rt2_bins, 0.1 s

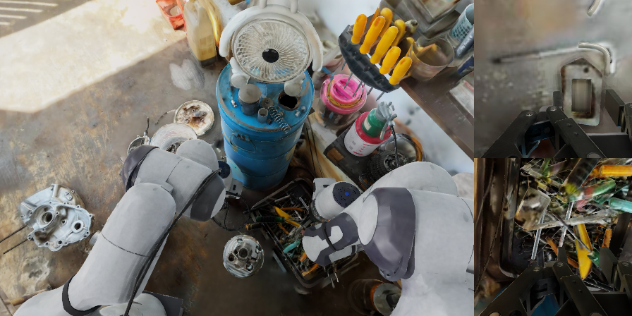R 408 -198 221, 3 4 -100, -82 57 0, 39. L 449 161 22, -7 8 -99, 72 70 1, 50. Camera 162 1 1286, 36 9 -93, 20 -98 -1

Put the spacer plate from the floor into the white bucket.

0 128 128 128 128 128 128 143 128 128 128 128 128 128 119
